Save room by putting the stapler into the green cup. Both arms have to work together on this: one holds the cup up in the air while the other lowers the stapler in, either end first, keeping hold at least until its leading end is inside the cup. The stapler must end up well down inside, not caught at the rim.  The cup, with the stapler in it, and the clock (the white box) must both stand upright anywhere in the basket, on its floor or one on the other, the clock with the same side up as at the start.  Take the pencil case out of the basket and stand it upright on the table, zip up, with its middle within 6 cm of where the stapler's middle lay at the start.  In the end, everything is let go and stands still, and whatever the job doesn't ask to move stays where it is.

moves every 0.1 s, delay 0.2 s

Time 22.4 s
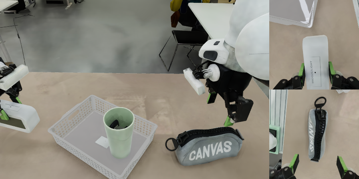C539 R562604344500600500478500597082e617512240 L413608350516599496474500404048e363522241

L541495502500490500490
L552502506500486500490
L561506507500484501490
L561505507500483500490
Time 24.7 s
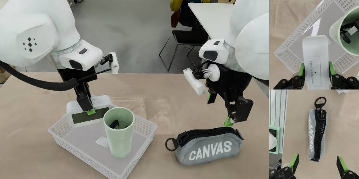C539 R562604344500600500478500597082e617512240 L469610356516599505530500405048e391509262

L501547501
L501536501
L502524501
L501511501
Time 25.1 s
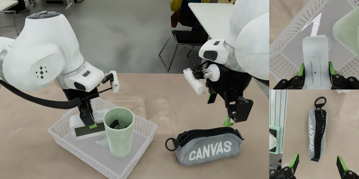C539 R562604344500600500478500597082e617512240 L469627356516599504530499405048e397508267

L500508500
L500504500501500500517
L501501500501500500517
L500501499500500500517
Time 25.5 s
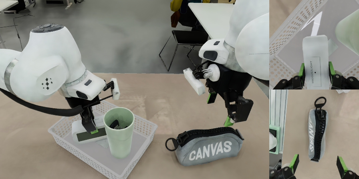C539 R562604344500600500478500597082e617512240 L469632357516599505530500405048e400508270

L500501499500500500511
hold
hold
hold
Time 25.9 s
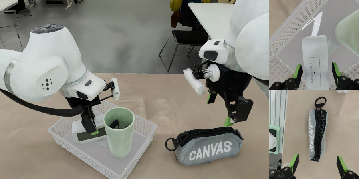C539 R562604344500600500478500597082e617512240 L469632356516599505530500405064e400508270

hold
hold
L500488500
L500477500
L497458501
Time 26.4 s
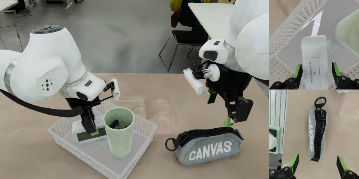C539 R562604344500600500478500597082e617512240 L470632356517598505530500405064e399508269

L495449502
L489450505
L486458507
L488474507
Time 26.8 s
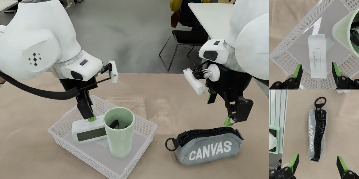C539 R562604344500600500478500597082e617512240 L468614358517598506530500405064e392509263

L492482504
L497493501
L498497500
hold
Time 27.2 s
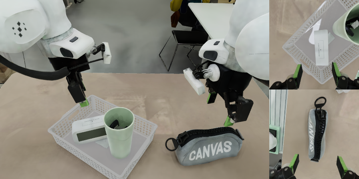C539 R562604344500600500478500597082e617512240 L465603360517598505530500405064e389509260

hold
hold
hold
hold
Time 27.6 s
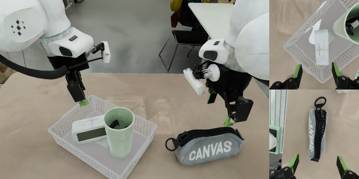C539 R562604344500600500478500597082e617512240 L464603360517598505530500405064e389509260

hold
hold
hold
hold
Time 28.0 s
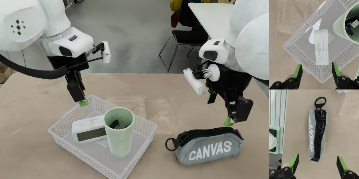C539 R562604344500600500478500597082e617512240 L464603360517598505530500405064e388509260

hold
hold
hold
hold
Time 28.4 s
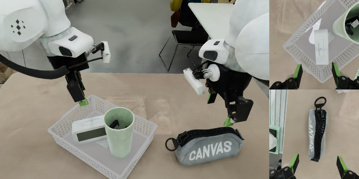C539 R562604344500600500478500597082e617512240 L464603360516598505530500405064e389509260

done
